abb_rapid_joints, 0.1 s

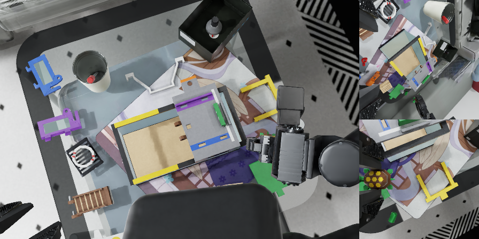R joints -88 -63 149 -147 -120 -39 -66, 219 -232 149, 23 -10 -97, -41 -91 0, 33. L joints 50 34 41 -137 41 49 -60, 225 257 265, 34 -78 -52, -63 -60 49, 82. Camera 130 16 1174, 20 -7 -98, -33 -94 0
T_ROB_R: MoveAbsJ [-88.0,-63.1,149.5,-147.0,-119.7,-39.3,-66.2], vmax, fine, tool0;
T_ROB_R: g_MoveTo 33.2;
T_ROB_L: MoveAbsJ [49.7,34.4,41.4,-137.0,40.7,49.0,-59.8], vmax, fine, tool0;
T_ROB_L: g_MoveTo 82.4;

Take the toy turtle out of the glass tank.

T_ROB_R: MoveAbsJ [-86.6,-63.1,149.6,-143.7,-120.6,-39.2,-63.7], vmax, fine, tool0;
T_ROB_R: g_MoveTo 0.0;
